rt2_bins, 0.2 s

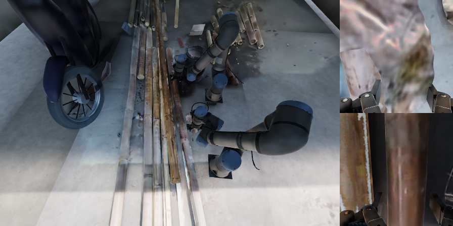R 388 -462 109, 16 3 -99, -97 -20 -16, 66. L 194 67 129, 0 0 -100, -99 -12 0, 59. Camera 355 541 1191, 4 -50 -86, -100 -9 0

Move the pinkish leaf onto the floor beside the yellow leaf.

0 128 128 128 128 128 128 62 101 130 122 128 129 134 198
